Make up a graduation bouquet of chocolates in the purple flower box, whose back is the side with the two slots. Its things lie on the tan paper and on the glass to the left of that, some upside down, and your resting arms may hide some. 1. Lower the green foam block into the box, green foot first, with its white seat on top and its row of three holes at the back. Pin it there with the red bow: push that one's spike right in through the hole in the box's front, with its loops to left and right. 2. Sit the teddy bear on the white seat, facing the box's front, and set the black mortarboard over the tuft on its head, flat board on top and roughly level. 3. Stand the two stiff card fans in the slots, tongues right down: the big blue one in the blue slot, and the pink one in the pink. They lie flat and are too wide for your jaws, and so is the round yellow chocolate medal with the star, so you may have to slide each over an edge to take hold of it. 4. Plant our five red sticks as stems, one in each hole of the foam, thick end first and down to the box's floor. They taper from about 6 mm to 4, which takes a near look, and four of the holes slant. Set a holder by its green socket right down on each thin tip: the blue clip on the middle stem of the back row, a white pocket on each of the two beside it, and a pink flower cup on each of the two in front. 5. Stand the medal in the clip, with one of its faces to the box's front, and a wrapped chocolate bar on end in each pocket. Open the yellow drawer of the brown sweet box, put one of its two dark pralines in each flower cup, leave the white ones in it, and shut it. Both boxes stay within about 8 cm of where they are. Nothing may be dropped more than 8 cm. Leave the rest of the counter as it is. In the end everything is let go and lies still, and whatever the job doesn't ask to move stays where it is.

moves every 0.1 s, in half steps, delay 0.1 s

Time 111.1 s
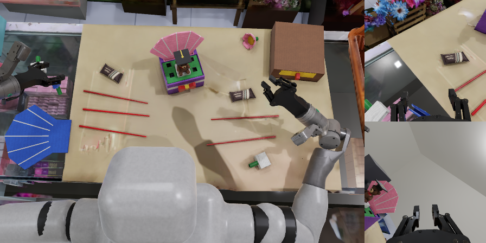C573 R557699342423458548557421523022e584740237 L396735367551563559579493439070e363697249

L447562439475484521500e500494466
L442560433473484523500e500488466
L440552431475484525500e500484468
L443540437477486523500e500484470
L453530447481488519500e501486478
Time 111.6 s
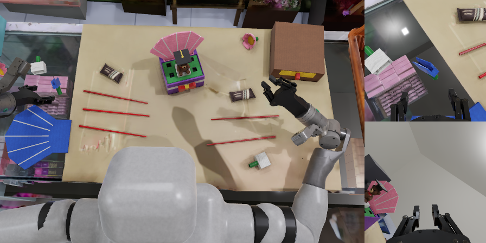C573 R557699342423458548557421523022e584740237 L381749352529583548588498452070e363695242

L472516466489494511500e501490486
L489506485496498506500e500496492
L498502496
hold
hold
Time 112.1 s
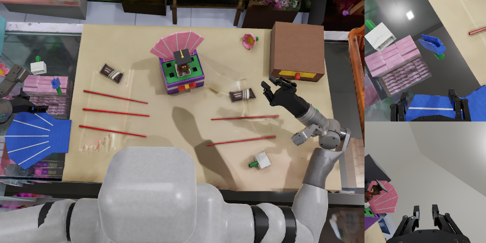C573 R557699342423458548557421523022e584740237 L378751348523587545589500455070e363693240

hold
L502514500
L502524502
L504522500
L500520502
L500524502502500498500
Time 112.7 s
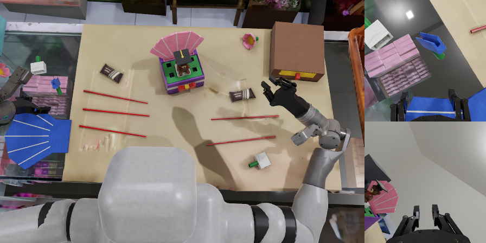C573 R557699342423458548557421523022e584740237 L378755348523587544589500454070e363693240

L500522500
L498518498
L496508496
L496504492
L495502482
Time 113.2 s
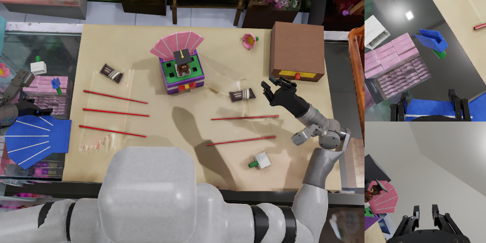C573 R557699342423458548557421523022e584740237 L378758347523586545589500454070e363694239

L495500474
L497500480e503496480
L497500480e503494480
L493500474
L494500470
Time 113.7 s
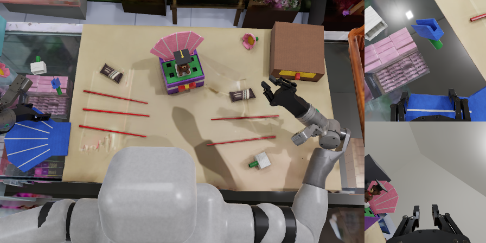C573 R557699342423458548557421523022e584740237 L377758342523586545589500454070e364695233

L496500472
L496500472
L494500470
L494500470
L494500470
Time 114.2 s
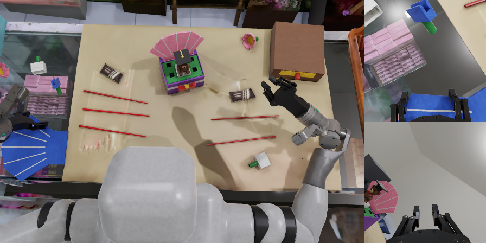C573 R557699342423458548557421523022e584740237 L375758335523586545589500454070e366696226

L496500470
L494500470
L494500470
L494500470
L494500470
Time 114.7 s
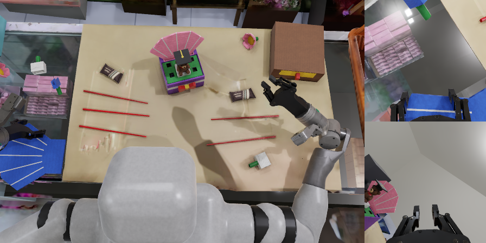C573 R557699342423458548557421523022e584740237 L374758327523586545589500454070e369697219

L494500472
L494500470
L497498482
L497498486
L497498486
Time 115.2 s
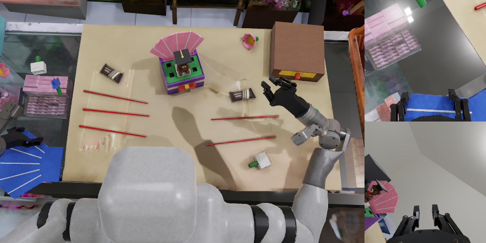C573 R557699342423458548557421523022e584740237 L373758322523586545589500454070e372697214

L497490490e506512492
L500482500e502512500
L502446506
L500416504
L498440504
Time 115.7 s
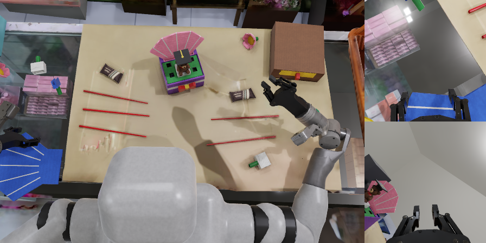C573 R557699342423458548557421523022e584740237 L373748321524586545589499454070e372697214

L498478504
hold
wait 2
L493502490498494494500e504500494
L478508465495476476500e515506477
L454514431493454452500e535514454
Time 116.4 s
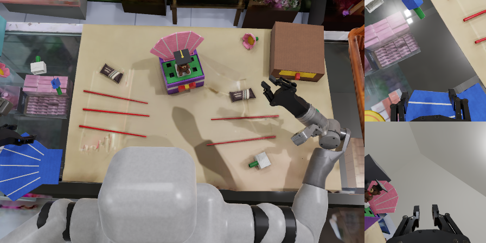C573 R557699342423458548557421523022e584740237 L372747318527585545591492460070e375697211

L437512406496436434500e551520437
L426502390502424422500e568522426
L418488379512418419500e578522426
L415478375520420425500e582518432
L418474377524428435500e577514444
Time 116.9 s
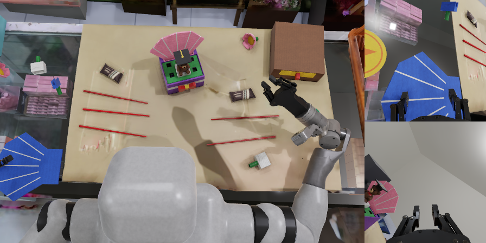C573 R557699342423458548557421523022e584740237 L356744293541555573573432511070e388701197

L432478394521442451500e562510459
L454486429513462473500e541506476
L480496469507484490500e519502489
L494500492
hold
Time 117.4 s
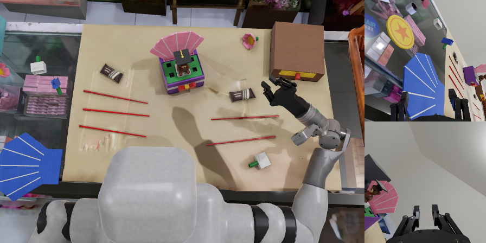C573 R557699342423458548557421523022e584740237 L346740278529538588551416520070e399704190

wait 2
L502510492505492490500e510508497
L507532476518478469500e532530494
L514566459531462448500e554554493
L521588449539454436500e568566496
L525594453535456440500e566562504
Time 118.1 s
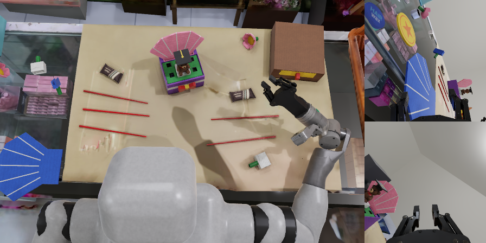C573 R557699342423458548557421523022e584740237 L348749271515512598518402509070e406710189

L520572471522470459500e546544504
L511536489509486482500e522520503
L502508500
hold
hold
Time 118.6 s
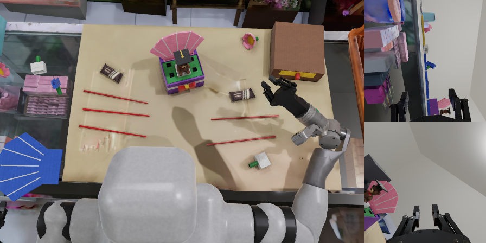C573 R557699342423458548557421523022e584740237 L350758267503500600500400500070e414717189

hold
L501500512500500500460
L501500522500500500460
L501498526502500500464e486488499
L499498528502500500484e480482497
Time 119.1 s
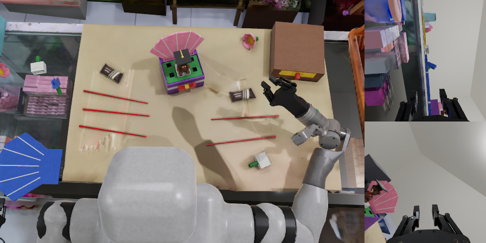C573 R557699342423458548557421523022e584740237 L350758271501498600500400498030e413717190

L505506526496504500494
L504502528
L502498530
L500496532e486490499
L500496530e482484497
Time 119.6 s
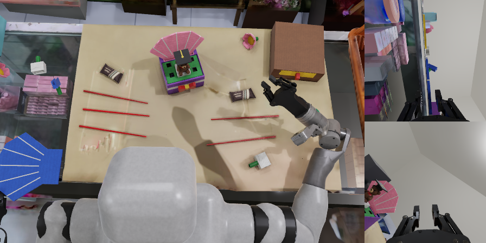C573 R557699342423458548557421523022e584740237 L350758278502499600500400499024e411716190

L507504526
L505502526
L503500522500500500485
L501498516502500500485e486486499
L502498506502500500481e484484497
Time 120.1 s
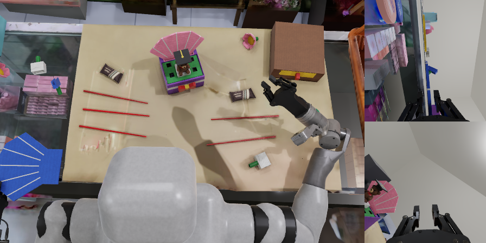C573 R557699342423458548557421523022e584740237 L350758283502499600500400499010e409715190

L504502502498502500490
hold
hold
hold
L500480502
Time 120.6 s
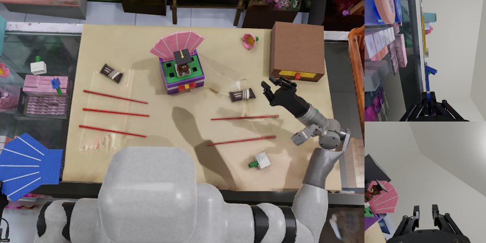C573 R557699342423458548557421523022e584740237 L351759283502500600500400500005e407713190

L500460504
L506440538509510513496
L512432573517520521496e455496520
L509452559513514515496e461496518
L505484520504506504496
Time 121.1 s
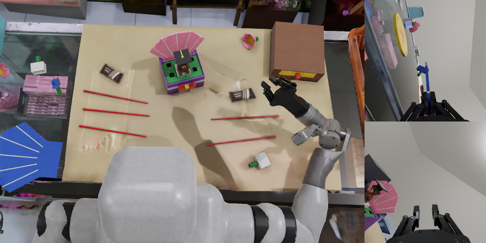C573 R557699342423458548557421523022e584740237 L352746293511493599509401492005e403712191

hold
hold
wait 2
L523468551510514505496e481514519
L580390650529546514496e436540565
L635314706545572526496e404554607
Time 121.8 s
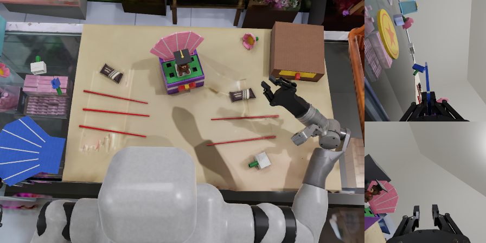C573 R557699342423458548557421523022e584740237 L359739305524487596510402484005e398713195

L593362629533548520496e438534575
L560406567523526515496e463516550
L528458530510512509496e485506523
L517474515506508504496
hold
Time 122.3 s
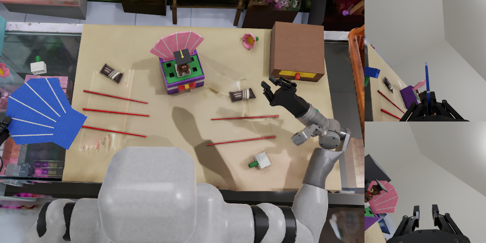C573 R557699342423458548557421523022e584740237 L374717325551476583515408464005e387719209

hold
hold
L502500504e502504502
L509506517502500502496e501514510
L520514533504502502496e501524522
L531516548508504504496e500534536
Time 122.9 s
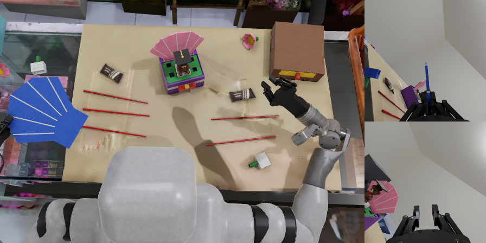C573 R557699342423458548557421523022e584740237 L376718328552475582516409462005e387722212

L543518564510504507496e497542550
L554514579512506509496e499546564
L565508590513508511496e498546576
L575496598517510515496e497544588
L585486605519512519496e497538598
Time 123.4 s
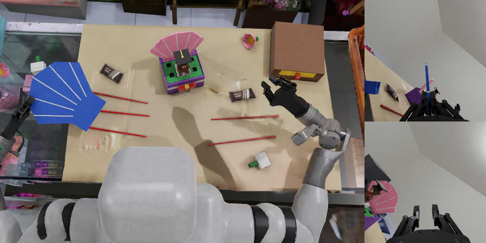C573 R557699342423458548557421523022e584740237 L390722347559473576522415453005e386731227

L590472609523512521496e496530604
L594460607525510523496e498520608
L597450603525510525496e498510608
L595440595527508527496e498500606
L589432587528506530496e499490602
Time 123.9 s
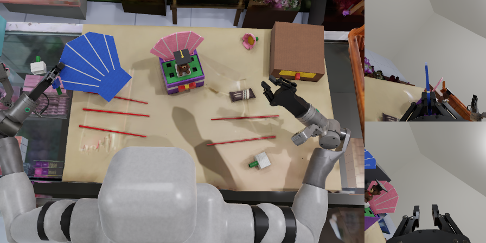C573 R557699342423458548557421523022e584740237 L414714373571474565535433435005e385736252

L584430577528506530496e499482596
L575428566527504527496e499476588
L563432557525502525496e498472576
L554438547523502523496e499472564
L542448536519502521496e499474552
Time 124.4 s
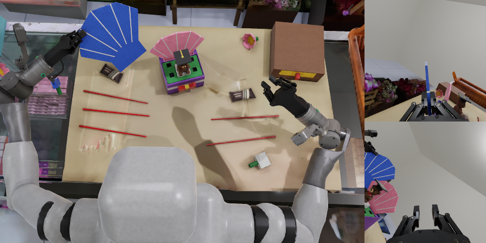C573 R557699342423458548557421523022e584740237 L432699389579480558546458422005e385731272

L529460526513500515496e500480536
L515474515510500509496e499488520
L506490506e500496508
hold
hold
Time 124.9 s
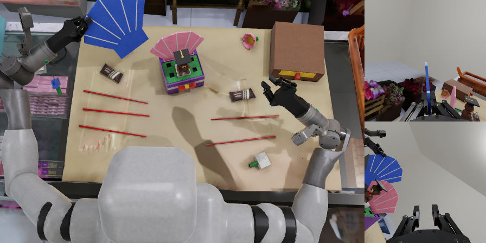C573 R557699342423458548557421523022e584740237 L435694392581482556549467419005e385728279

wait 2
L514498503e504500506
L550498509500510502496e513496527
L597494513502520506496e525486555
L633488517503528510496e534474576
L656484512505532516496e537460586
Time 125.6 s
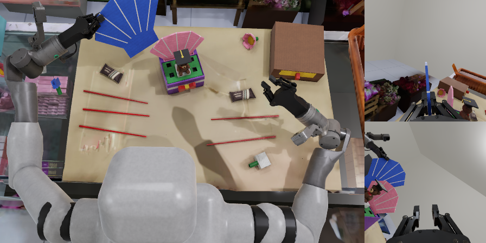C573 R557699342423458548557421523022e584740237 L452694394587485546540470414005e389725287

L656482506507532522496e539450586
L640482498509528525496e538446576
L610484494507522520496e531450560
L568490496505514514496e520466537
L528496500502506506496e509484517
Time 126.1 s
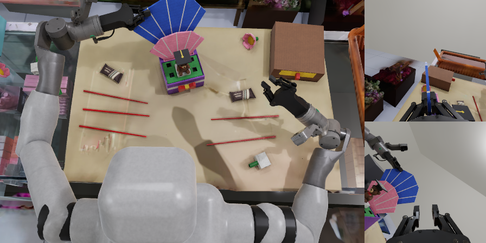C573 R557699342423458548557421523022e584740237 L482691394597499526525481405005e396716302

L506500500
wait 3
L500502500
L500506500
L502508500
L502508500
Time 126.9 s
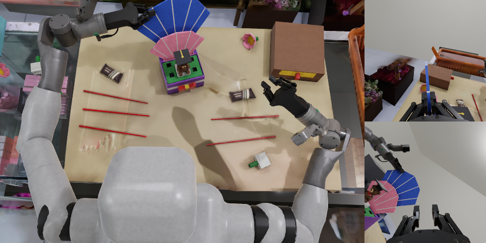C573 R557699342423458548557421523022e584740237 L483691394597499525525481405005e397714304

L502506500
L502506500
L502508500
L500508500
L500508500
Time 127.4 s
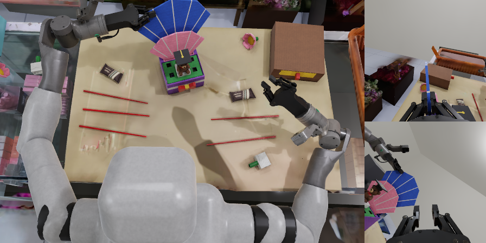C573 R557699342423458548557421523022e584740237 L483692394597499525525481405005e397715304

L500508500
L500508498
L500506498
L500504498
L500504500
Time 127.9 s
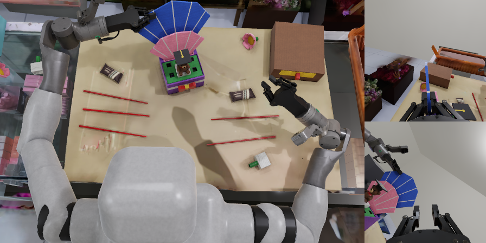C573 R557699342423458548557421523022e584740237 L483694394597499525525481405005e397715303

L500506500
L502506498
L502508498
L500506498
L500504498
